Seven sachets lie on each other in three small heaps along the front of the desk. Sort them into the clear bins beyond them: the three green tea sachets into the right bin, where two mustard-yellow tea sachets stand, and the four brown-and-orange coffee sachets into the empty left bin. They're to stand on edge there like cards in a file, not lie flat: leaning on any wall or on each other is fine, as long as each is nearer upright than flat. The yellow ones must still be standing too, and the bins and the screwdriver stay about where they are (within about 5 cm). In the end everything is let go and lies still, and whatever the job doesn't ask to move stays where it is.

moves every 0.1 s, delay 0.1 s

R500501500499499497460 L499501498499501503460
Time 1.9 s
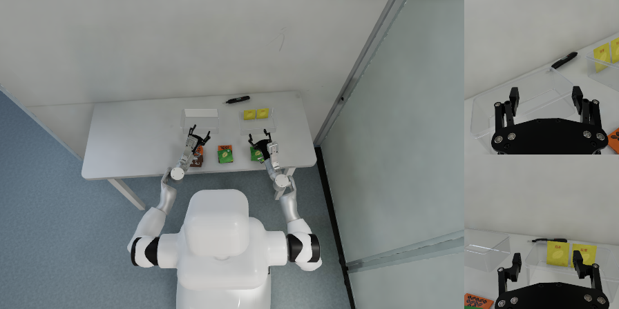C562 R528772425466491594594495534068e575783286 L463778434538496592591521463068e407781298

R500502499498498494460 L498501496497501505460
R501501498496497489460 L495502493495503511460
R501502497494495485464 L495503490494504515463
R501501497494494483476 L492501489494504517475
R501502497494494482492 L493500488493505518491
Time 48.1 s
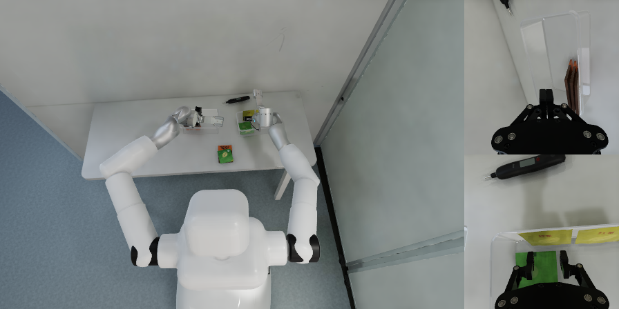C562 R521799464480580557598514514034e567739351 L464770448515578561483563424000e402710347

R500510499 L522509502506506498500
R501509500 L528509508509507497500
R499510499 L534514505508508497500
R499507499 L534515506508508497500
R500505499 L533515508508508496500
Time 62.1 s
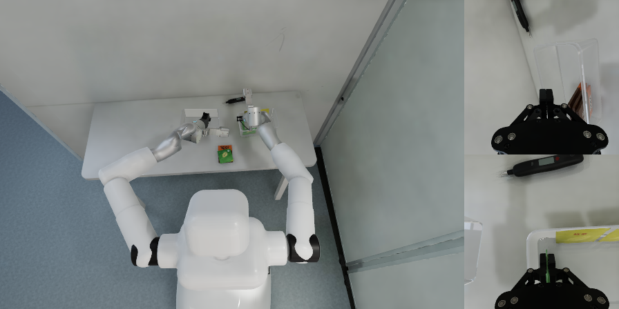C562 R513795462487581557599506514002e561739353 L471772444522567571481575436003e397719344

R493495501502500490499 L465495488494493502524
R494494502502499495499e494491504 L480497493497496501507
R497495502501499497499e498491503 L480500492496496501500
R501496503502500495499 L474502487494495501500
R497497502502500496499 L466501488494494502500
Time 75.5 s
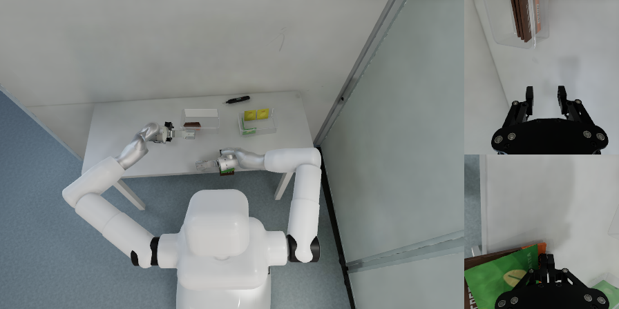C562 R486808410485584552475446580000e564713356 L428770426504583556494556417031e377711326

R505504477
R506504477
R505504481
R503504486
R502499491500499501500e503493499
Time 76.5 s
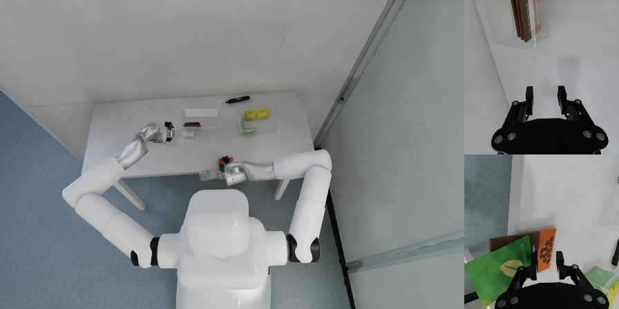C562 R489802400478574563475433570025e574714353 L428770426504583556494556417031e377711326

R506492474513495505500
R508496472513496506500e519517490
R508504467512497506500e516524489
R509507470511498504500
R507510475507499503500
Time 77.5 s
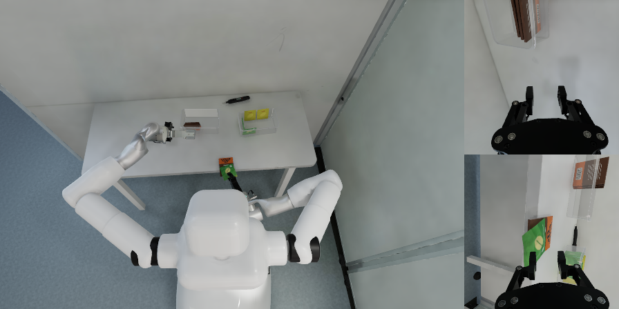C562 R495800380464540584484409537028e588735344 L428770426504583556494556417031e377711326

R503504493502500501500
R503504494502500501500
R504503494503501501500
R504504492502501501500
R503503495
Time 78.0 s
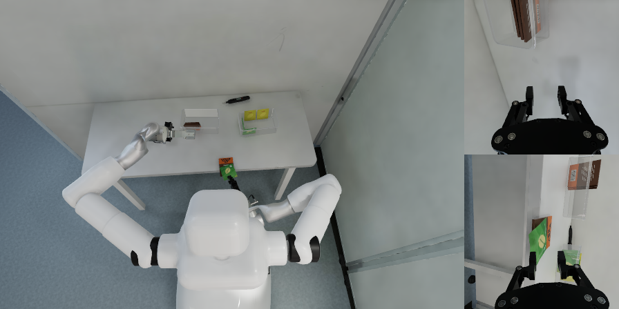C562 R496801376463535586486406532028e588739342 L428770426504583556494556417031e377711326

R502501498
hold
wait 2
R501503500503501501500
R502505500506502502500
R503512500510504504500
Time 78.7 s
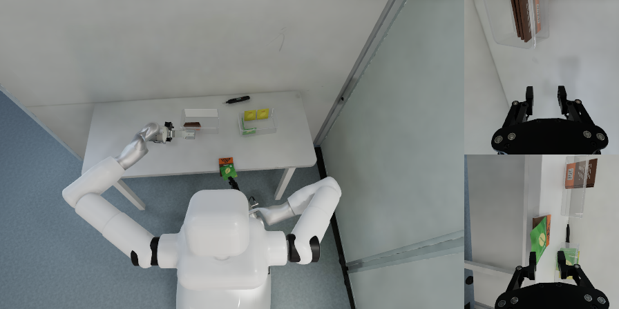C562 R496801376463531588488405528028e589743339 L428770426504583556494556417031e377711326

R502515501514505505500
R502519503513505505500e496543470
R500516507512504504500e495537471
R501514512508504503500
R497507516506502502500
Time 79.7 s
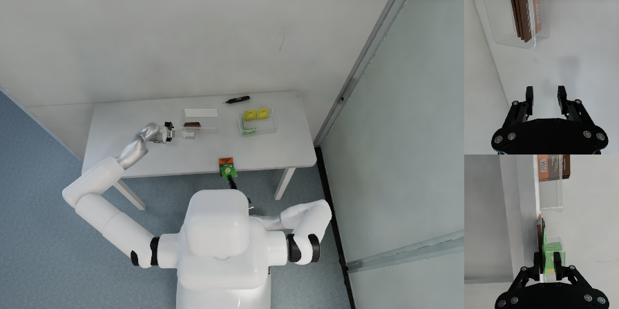C562 R495807383468499595500400499002e585764325 L428770426504583556494556417031e377711326

R501499502
R500495502498500500500e507502492
R500492502497500499500e510500492
R506483505493501498499
R507473509489500497499
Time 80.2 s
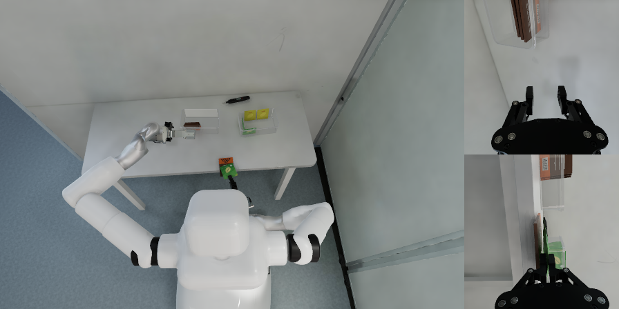C562 R495806384469505595498400504002e587762325 L428770426504583556494556417031e377711326

R510465516487500496499
R512464520486499496499
R510469517491499497499
R507475513496500498499
R503489506
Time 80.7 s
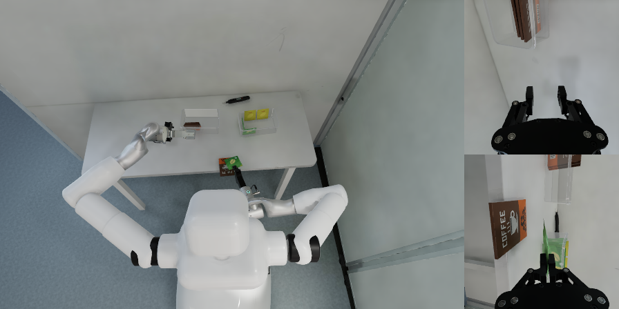C562 R501793391470528591492404527002e595744334 L428770426504583556494556417031e377711326

R500493503
hold
hold
hold
hold
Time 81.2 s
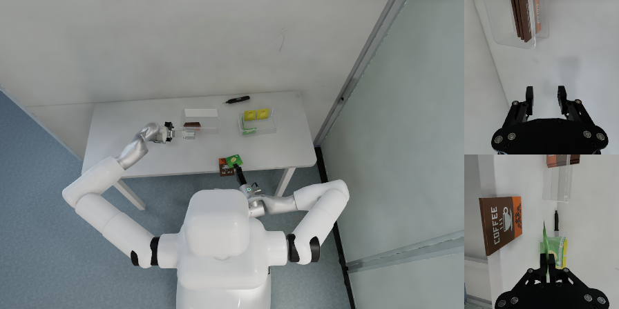C562 R502791392471529591491404527002e595738337 L428770426504583556494556417031e377711325

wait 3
R504497506498500499499 L505502495501500500500
R508494512495500499499 L509504491503500500500
R515487521494502499499 L517508483506501500500
R519485526492502498499 L523511478508501499500
R518484526493502498499 L524512476506502499500
R518482527494502498499 L523512476506502499500
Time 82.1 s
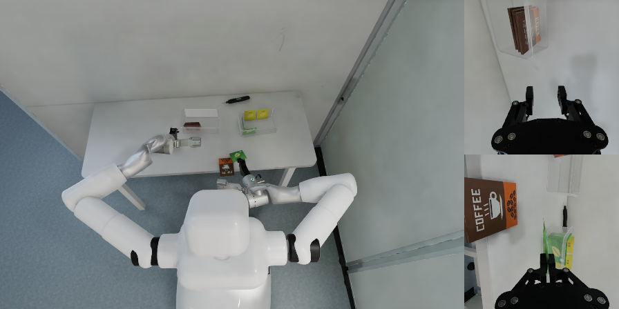C562 R507788399473541587489409540002e598726338 L436772419505577564494564424031e375714323

R520484528493502497499e503457500 L524511476508501499500
R522481531493503497499e502456499 L526514473507502499500
R514486520497502498499 L517510482503502500500
R513487520496502499499 L516510483503502500500
R517490522491502498499 L522510481507502499500
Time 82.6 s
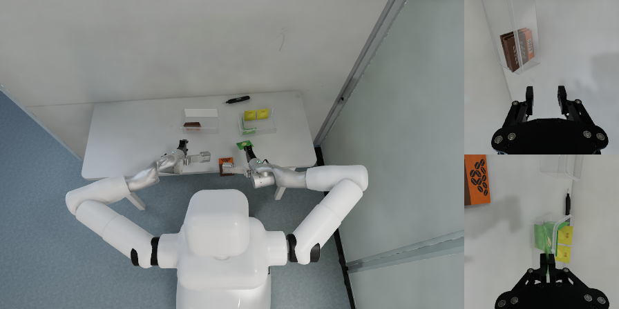C562 R515782410477553581487415552002e599708338 L446776410507568573493573432031e374720322

R522481532493503497499 L530515474506504499500
R514488520497502498499 L519511483503503499500
R514490519496502499499 L519512484502505499500
R517494522491502498499 L523513482505506499500
R522487532491503497499 L529517476505507499500
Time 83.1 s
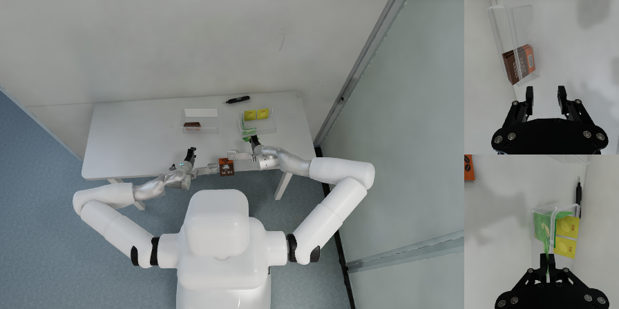C562 R523777421482567572485425565002e598698337 L458781401513559580490581442031e376728323

R514491520495502498499 L519513482502504499500
R514492520495502498499 L519513483501504499500
R517497522490502498499 L524513482504506499500
R522491531491504497499 L530517476504508498500
R515493521495503498499 L519513483502505499500
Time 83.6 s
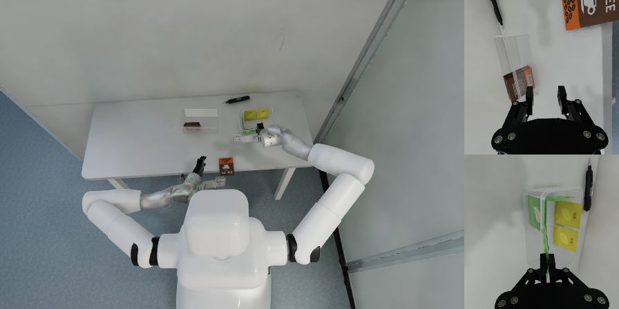C562 R530775431486577562485436575002e593692339 L468786393521552583487585449031e379735324

R514493521494502498499 L518513484502504499500
R519496525490502498499 L523512483505505499500e508528495
R523492531491503497499 L525517479503506499500e510533492
R523501529488504497499 L520519481502504498500
R521508528486505496499e462521526 L518517485503503498500
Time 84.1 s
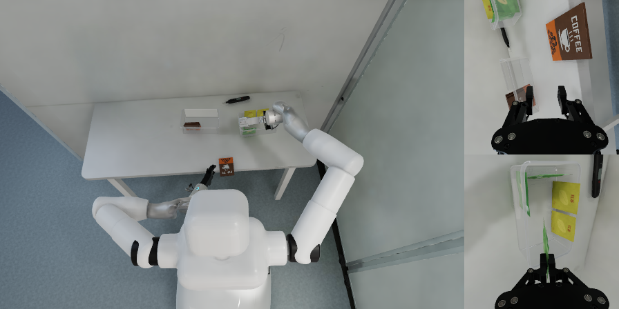C562 R539773444492588547485453587002e582692346 L480792385530544584485590459031e383747323

R515521520488504496499e465529524 L513516488503502499500
R506529510491503499499 L508513492502501499500
R503527503493503499499 L505510495
R502521501495502499499 L506508496501501499500
R501518500497501499499 L506506496502501499500e503514489
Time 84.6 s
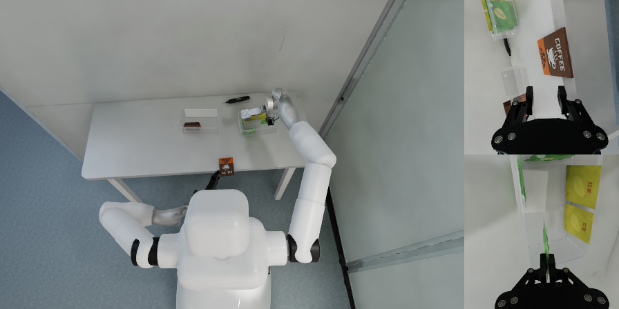C562 R543782449498594533487467594002e569701354 L484797382533540585485592463031e386754321

R502517499 L504507496502500499500e503514488
R501514499498501500499 L503507496
R501509499 L503505497
R501506499 L503504498501501500500
R501505499 L504505497502501499500
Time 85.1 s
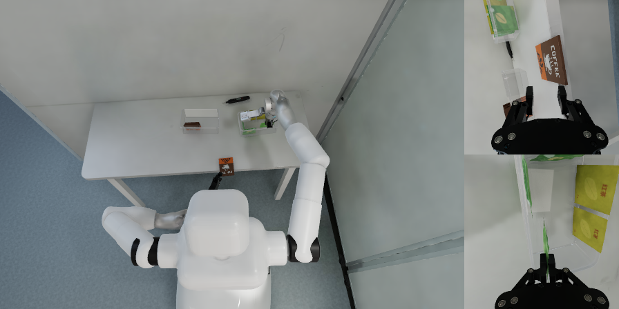C562 R543788449499595530488470595002e566705355 L486799380534537586486593465031e387758317

R501506499 L504507496e503513487
R502506499 L504506496501500500500e503513486
R502504499 L503506497
R501503499 L504506497500500499500
R501502499 L502503499
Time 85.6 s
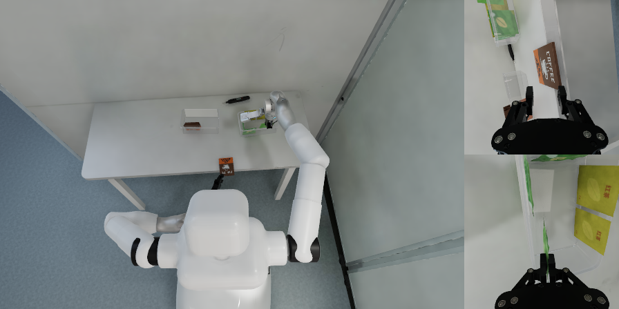C562 R543789449499595530488470595002e566706355 L487801379535535587486594468031e388762314

R502502500 L500502499
R502501500
R502502500
hold
hold
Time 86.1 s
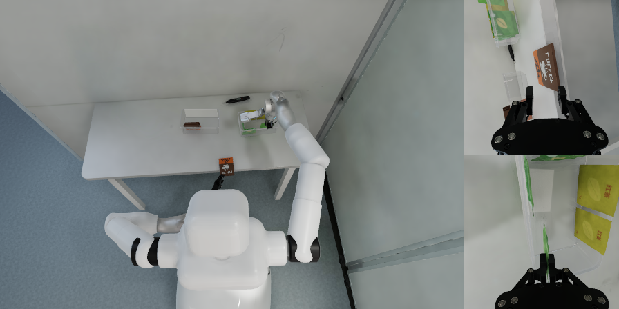C562 R543790449499595530488470595002e566706356 L488802379535534587487594468031e388763313

hold
hold
R500502500 L500502500503499499500
R500504500 L500504500505498498500
R499507500499499499499 L501510499508496497500
R498509500 L502512500512494496500
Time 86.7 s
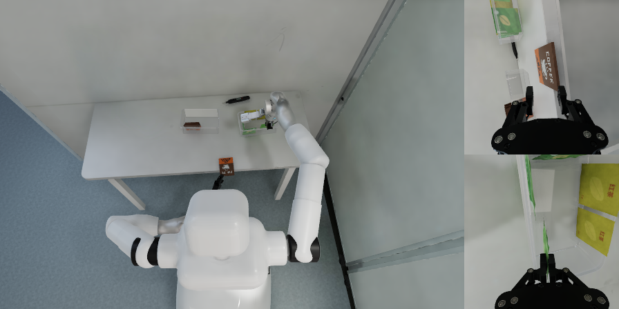C562 R544791449499596530488470595002e565707356 L487802380533528590490596474031e390766310

R498509501 L503517500511494496500e522532463
R499508502 L503517502511494496500e524530462
R499505502 L502514507508495497500
R499504501 L504510512506498498500
R499501501500500500514 L505503516506499498500
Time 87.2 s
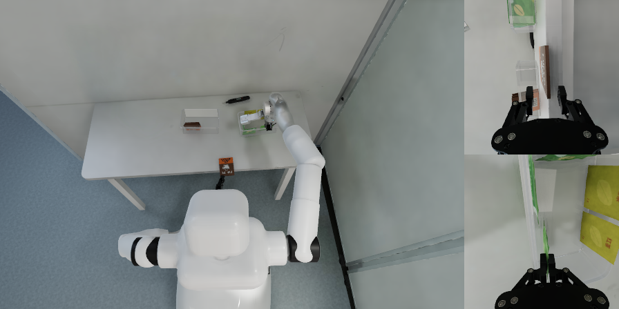C562 R543794449499596529487471595002e563710356 L489808382527507596498600494031e399778297

R499501501500500500508 L504503517505499498500e515509496
R499501500500500500505 L504502513503500499500e512507495
L502502508
L502501504501499500469
L502499501501500499469
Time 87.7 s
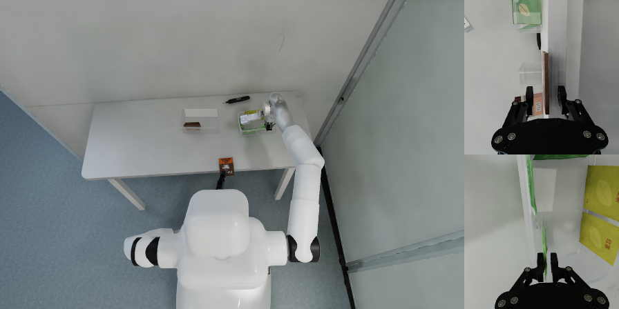C562 R543795449500596529488471595008e563710356 L490809388526500597499600500025e404781296

R499496500 L502499500500500500481
R499493499 L501499501500500500495
R500485496 L501494502499500500495
R501480494 L501490502497500501495e496498499
R503472491500500500528 L498480506493500502495e488492507
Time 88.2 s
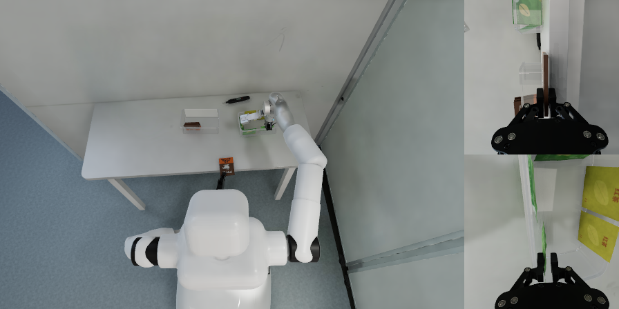C562 R543791448500596529488471595008e565707356 L491808389526502597499600498006e404780297

R504467489500500500528 L494473511489500503495
R504474492500499501518 L494469514491500503495
R502485496 L496474514494500502495
R501492497 L497481511495501501495e494494509
R500493498 L497485509496501501495e497497502
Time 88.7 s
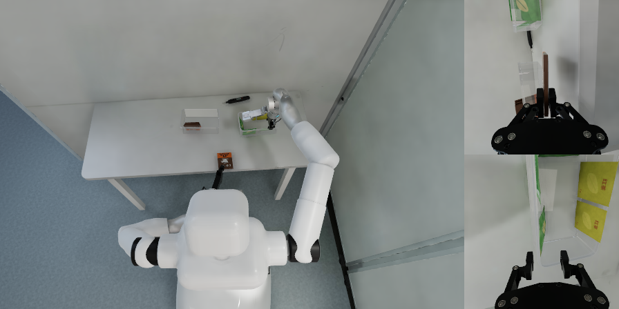C562 R545781444499596528487472595035e571699353 L488798394525520595495598481006e398775305

R501494498 L496489507496499501495
R501496499 L498492505
R501497499 L498491505499500501495
L498494505498500501495e500501498
L498492506498500501495e501503496
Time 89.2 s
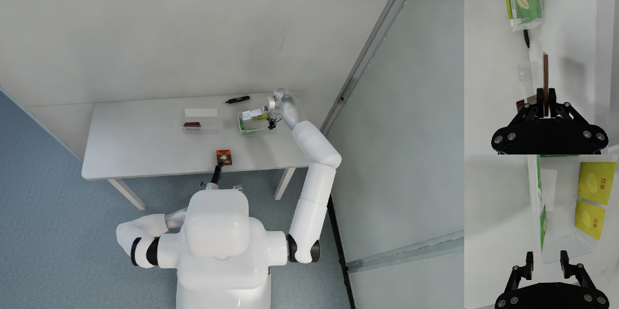C562 R545779443499596528487472595035e572698352 L487794397525526593493597475006e397773307

L498493504497500500495
L500493503
L500495502
hold
hold
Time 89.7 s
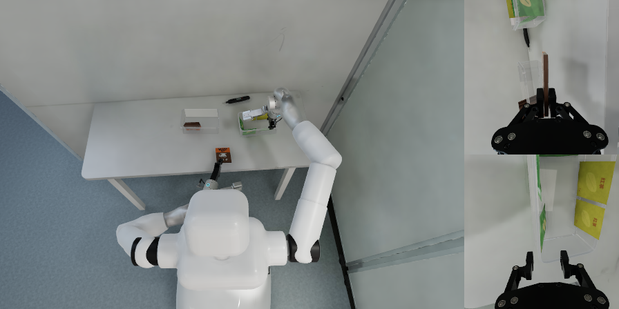C562 R545779443499596528487472595035e572697352 L487792398525529593492596473006e397773308

hold
L497494506497500500494
L495490512494500499494
L490476526490500498494
L486469535486501498494
L482458543487500497494e500480530
L481458544486499497494e505479532
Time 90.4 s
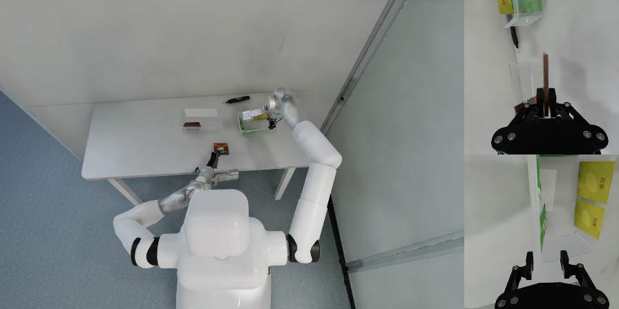C562 R545779443499596528487472595035e572697352 L483785408527547584493588453006e395767317

L484466540486499497494
L486470536488500498494
L489478529490500498494
L489482530489499498494
L488487532486500497494
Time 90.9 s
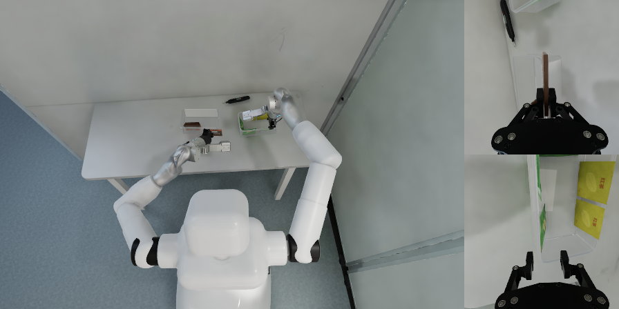C562 R545779443499596528487472595035e572697352 L475773425530566569496573432006e398756331

L491488526490500498494
L490488526490499498494e506468522
L491490528485500497494e510459527
L487488526490499499494
L491495523490500499495
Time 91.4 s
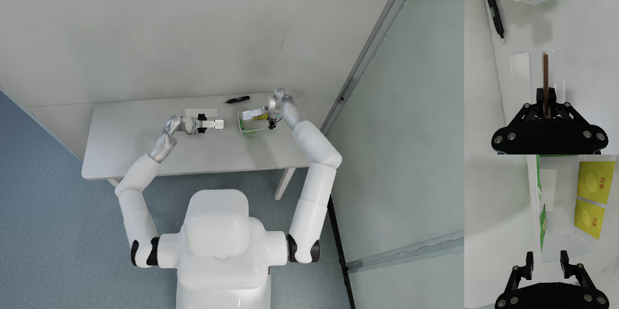C562 R545779443499596528487472595035e572697352 L470769438533579552499555417006e404742343

L492505524485501498495
L493517521486500498494e525471518
L498528513489500499495e522479513
L496526507493499501494
L500525503494499500495
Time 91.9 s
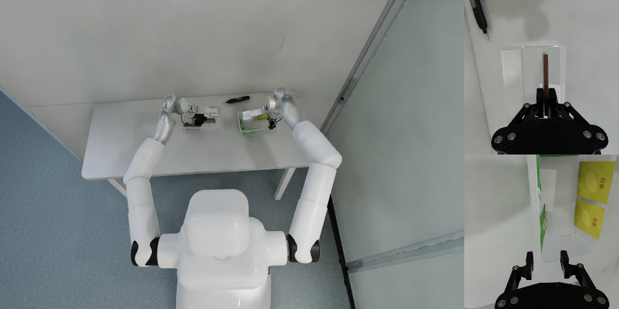C562 R545779443499596528487472595035e572697352 L466776447536587534499537407006e414731350

L502530501495500499495
L501528499497500499495
L501522497e500501500
L501513497e498497500
L495507499
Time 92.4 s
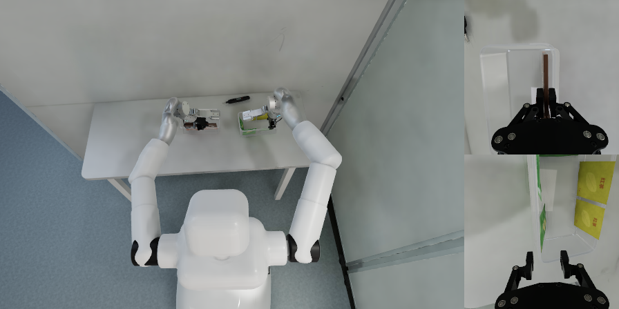C562 R545779443499596528487472595035e572697352 L467788447538588529500531405006e418732351

L498501500500500501514
L500500500500500501510
L500500500500500500508
hold
hold
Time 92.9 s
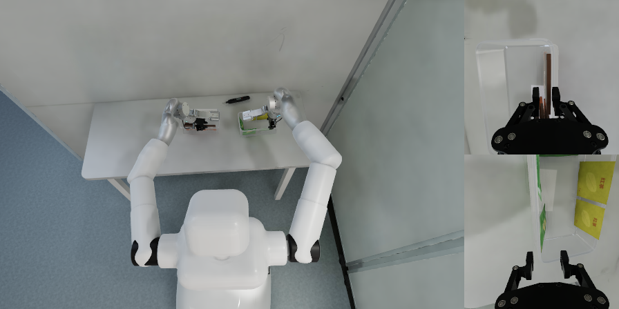C562 R545779443499596528487472595035e572697352 L466789447537588529500532405016e416732351

hold
L500500500
L499498499
L496491497
L493484495
L492474494500500500520e482484498
L492467492500500500520e481479497
L491471495501500502514
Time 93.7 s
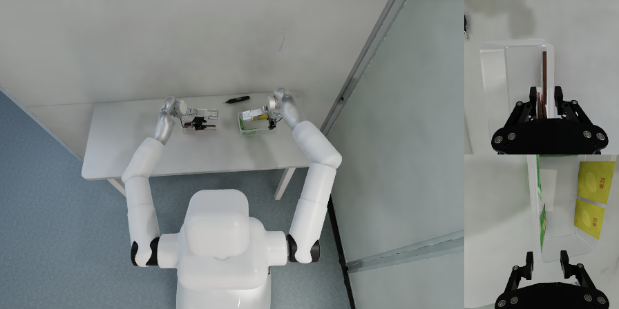C562 R545779443499596528487472595035e572697352 L465781444538588528500530405028e412729350

L495479496
L499490498
L499496500
hold
hold
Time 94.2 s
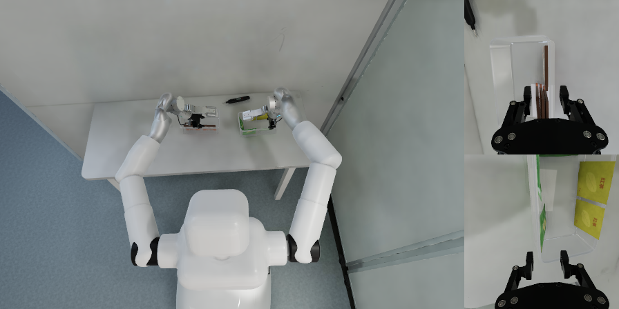C562 R545779443499596528487472595035e572697352 L463774442537588529499531405036e409725350

hold
hold
hold
hold
hold
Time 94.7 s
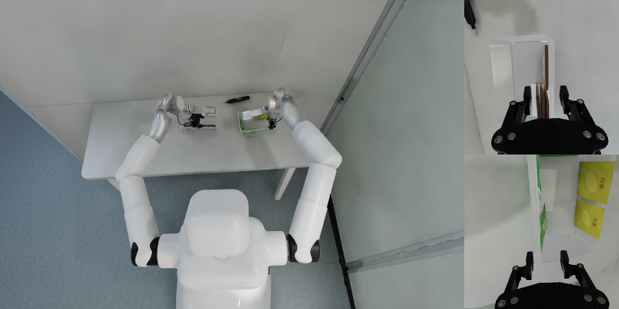C562 R545779443499596528487472595035e572697352 L463774442537589529499531405036e409725350

hold
hold
hold
hold
hold
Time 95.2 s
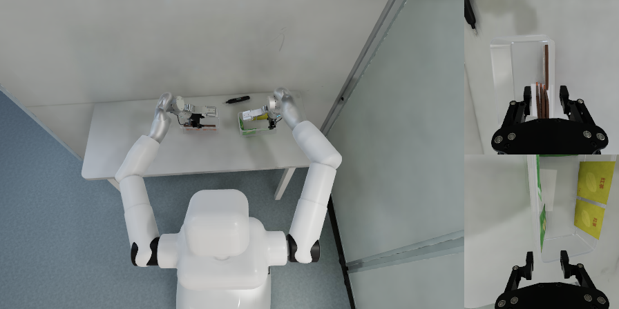C562 R545779443499596528487472595035e572697352 L463774442537589529499531405036e409725350

done
